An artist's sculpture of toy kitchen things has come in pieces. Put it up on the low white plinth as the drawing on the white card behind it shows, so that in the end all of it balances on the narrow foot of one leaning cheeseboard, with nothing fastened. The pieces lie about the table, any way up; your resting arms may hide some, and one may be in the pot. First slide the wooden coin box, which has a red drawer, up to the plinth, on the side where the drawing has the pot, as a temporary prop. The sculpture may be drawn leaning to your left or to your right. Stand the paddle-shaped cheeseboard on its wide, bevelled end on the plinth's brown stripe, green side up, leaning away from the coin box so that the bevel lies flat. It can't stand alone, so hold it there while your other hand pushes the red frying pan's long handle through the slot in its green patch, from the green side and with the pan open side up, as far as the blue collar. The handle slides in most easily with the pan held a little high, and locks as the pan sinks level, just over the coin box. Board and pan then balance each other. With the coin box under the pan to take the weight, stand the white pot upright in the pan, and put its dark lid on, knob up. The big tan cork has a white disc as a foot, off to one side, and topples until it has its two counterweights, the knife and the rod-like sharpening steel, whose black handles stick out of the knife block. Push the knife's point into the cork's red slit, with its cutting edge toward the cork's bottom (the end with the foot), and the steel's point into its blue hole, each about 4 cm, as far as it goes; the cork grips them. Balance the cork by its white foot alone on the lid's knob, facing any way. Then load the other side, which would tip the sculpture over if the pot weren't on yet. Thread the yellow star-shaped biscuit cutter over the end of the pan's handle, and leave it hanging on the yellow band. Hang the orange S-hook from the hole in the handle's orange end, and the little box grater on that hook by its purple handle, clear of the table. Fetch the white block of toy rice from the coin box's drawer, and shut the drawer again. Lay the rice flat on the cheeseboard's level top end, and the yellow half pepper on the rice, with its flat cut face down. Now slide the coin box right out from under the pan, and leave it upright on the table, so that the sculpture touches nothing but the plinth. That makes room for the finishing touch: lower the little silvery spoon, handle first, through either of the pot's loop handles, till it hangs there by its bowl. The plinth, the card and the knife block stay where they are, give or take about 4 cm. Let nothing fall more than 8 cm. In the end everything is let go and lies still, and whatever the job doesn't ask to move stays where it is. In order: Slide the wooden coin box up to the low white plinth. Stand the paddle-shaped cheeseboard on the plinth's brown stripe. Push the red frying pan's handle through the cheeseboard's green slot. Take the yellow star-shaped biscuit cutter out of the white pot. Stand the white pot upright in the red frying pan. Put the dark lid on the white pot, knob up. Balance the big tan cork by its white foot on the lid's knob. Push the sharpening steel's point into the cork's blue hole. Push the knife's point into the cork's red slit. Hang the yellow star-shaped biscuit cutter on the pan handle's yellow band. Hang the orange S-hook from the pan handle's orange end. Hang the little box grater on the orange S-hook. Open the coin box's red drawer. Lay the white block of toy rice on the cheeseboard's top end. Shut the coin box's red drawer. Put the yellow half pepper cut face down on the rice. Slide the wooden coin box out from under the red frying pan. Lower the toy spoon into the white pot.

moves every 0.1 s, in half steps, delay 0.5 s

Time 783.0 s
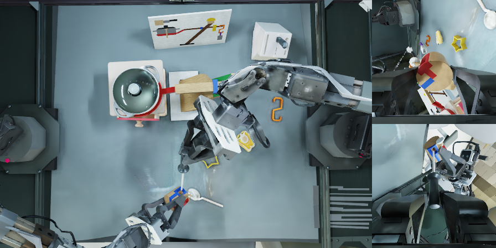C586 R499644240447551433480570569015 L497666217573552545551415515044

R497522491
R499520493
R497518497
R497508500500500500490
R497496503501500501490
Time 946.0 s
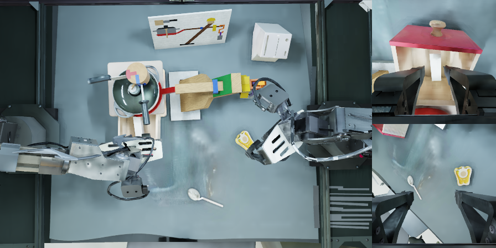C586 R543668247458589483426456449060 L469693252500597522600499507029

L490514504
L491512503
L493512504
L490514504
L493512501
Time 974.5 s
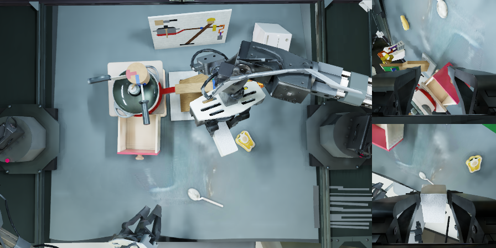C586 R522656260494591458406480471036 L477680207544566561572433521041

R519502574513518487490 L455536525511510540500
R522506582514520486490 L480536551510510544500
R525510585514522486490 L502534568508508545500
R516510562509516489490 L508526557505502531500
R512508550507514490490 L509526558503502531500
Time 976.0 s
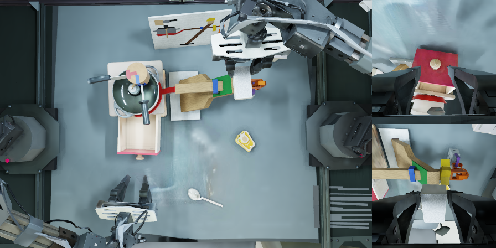C586 R533655288502597477400501493036 L469692227510575566599487499041

R498504513 L491520517500502514500
R499502510 L491520517498500516500
R497504508 L489518511498500513500
R497502508 L490516507499500510500
R497504508 L489516500500500508500
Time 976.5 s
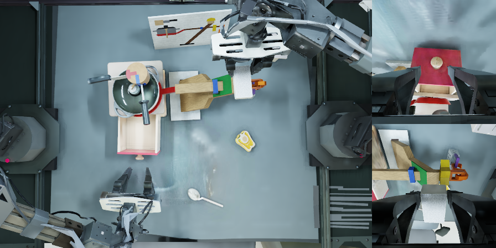C586 R533655289502597477400501494036 L469694231507576565600493497041

R497504508 L489516500500500508500
R497502508 L489514500500500508500
R497502508 L489516500499500507500
R499502507 L489516500499500507500
R499502507 L489514500499498507500
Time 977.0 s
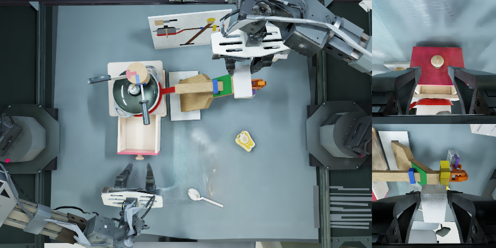C586 R533655289502597477400501494036 L470694233505576565600496497041

R499502507 L489514500500498508500
R499502507 L489514500500498508500
R500502508 L489514500499500507500
R499502507 L490514499499500507500
R499502507 L489514500499500507500
R499502510 L489514500499500507500
R499502507 L491514508500498506500
R499502507 L494514517501498504500
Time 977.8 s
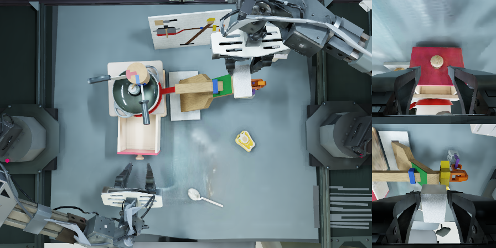C586 R533655289502597477400501494036 L470694233505576565600497496041

R499504507 L490526524501498504500
R499502507 L487534524501498507500
R500504508 L486540525500498508500
R500504508 L484542524499498510500
R499504507 L484534527499500510500
R499502507 L487524524500500508500
R499502507 L487516530501500507500
R499504507 L487514535500498506500
R499504507 L487514547499498507500
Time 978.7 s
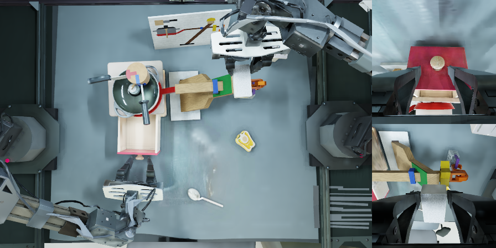C586 R533655289502597477400501494036 L470698238505576565600497497041

R499502507 L485512554499498507500
R499504507 L485512556500498508500
R499504507 L485512556501500507500
R499504507 L487512555500500506500
R500504508 L487512555499500507500
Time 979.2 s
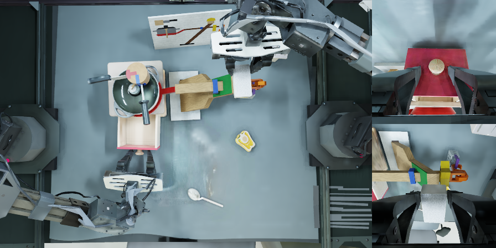C586 R533655289502597477400501494036 L469699244505576565600497497041

R499504507 L488514537499500507500
R499502507 L486514534500500508500
R500502506 L484514530499500507500
R500500506 L487512530499500507500
R500502506 L486514528499498507500
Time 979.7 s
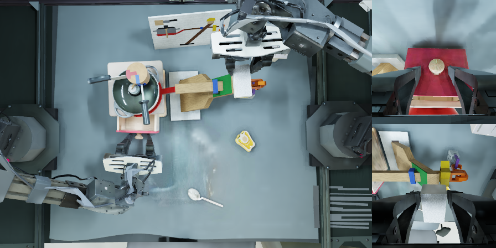C586 R533655289503597477400501495036 L469699257504576565600497497041

R500500506 L486514523500498508500
R499502504 L486514517499498507500
R500502506 L486516514499500507500
R500502506 L486514517499500507500
R500502506 L486514517501498507500
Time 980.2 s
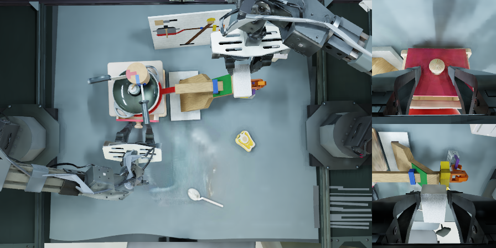C586 R533655289503597477400501495036 L469699263504576565600497497041

R500502506 L484514518500498508500
R500500506 L484516518500498508500
R500500506 L486516514500498508500
R499500504 L490514510499496507500
R500502506 L489514508500496508500
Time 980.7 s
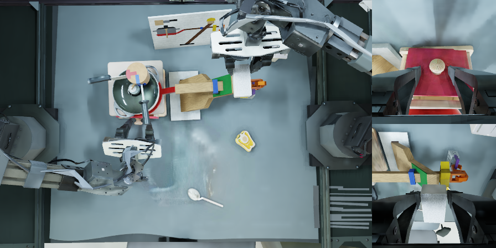C586 R533655289503597477400501495036 L469699265505576565600497496041

R499500504 L489514508499496507500
L490514507499498507500
L490514507499498507500
L489514508499496507500
L489514508500496506500
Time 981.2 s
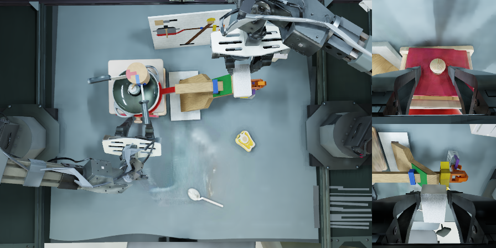C586 R532655290503597477400502495036 L469699265505576565600497495041

L489514508500496506500
L489514508499498507500
L489514508499496507500
L489514508500496506500
L489514508500496508500
L489514508499498507500
L489514508500496506500
L490514507500496506500
L489514508499498507500
R503508500 L487512504500498508500
R504516499497500497490 L486510500500496508500
R504522496 L489508491499496507500
R504528496 L489504483499496507500
R506532497 L492502477
R504530499 L496500473
R506526497496498499490 L497504475
R504522496 L497506480
